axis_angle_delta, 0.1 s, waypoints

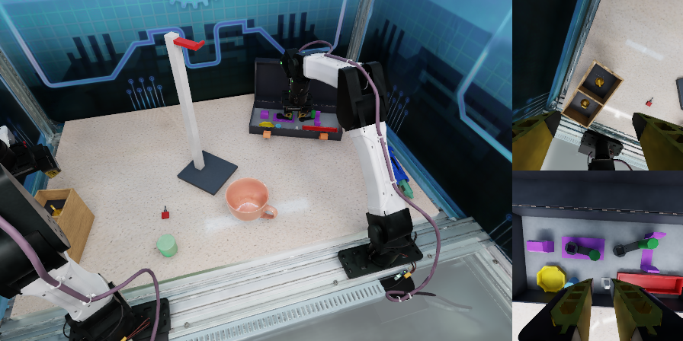R 531 -273 62, 29 -9 -95, -30 -95 0, 24. L 261 435 228, 23 10 -97, 37 -93 0, 93. Camera -225 73 694, 64 -17 -75, -26 -96 0

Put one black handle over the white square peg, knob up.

right position: 2.3 0.2 1.1; rotation: -0.18 -0.63 0.76 6.2; gripper: 2.4
left position: 0.0 -0.1 -0.1; rotation: -0.79 -0.37 0.49 0.4
